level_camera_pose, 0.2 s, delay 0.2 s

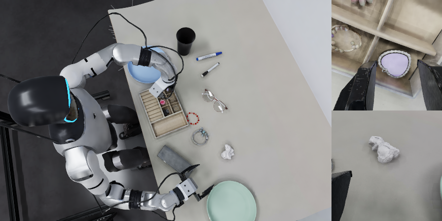R 145 825 -33, 83 21 52, 55 -13 -83, 83. L 8 883 344, -1 100 0, -72 -1 70, 33. Camera 913, 0 97 26, 100 0 0
R536706242583521552555487417083 L502721336499600500428499570033

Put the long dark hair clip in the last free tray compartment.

L497712344500600496415502552032
